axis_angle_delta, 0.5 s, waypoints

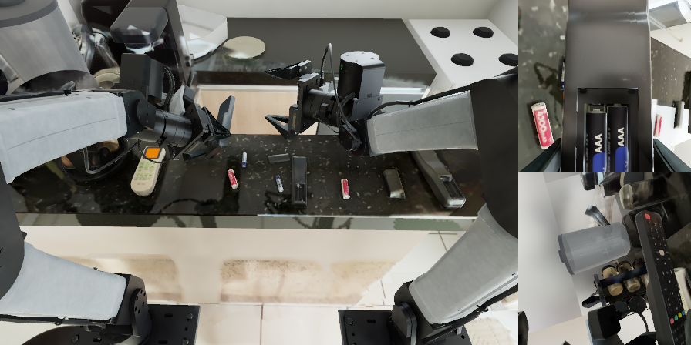R 401 -1 196, 54 82 -17, -28 -1 -96, 94. L 335 113 132, 45 -60 -67, 9 -71 70, 48. Camera -84 8 550, 62 3 -78, 3 -100 -1

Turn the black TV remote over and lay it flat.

right position: -0.1 -0.1 0.1; rotation: 0.40 0.47 -0.79 0.4; gripper: 9.5
left position: 3.1 -3.9 4.5; rotation: -0.97 0.18 0.16 26.4; gripper: 0.3
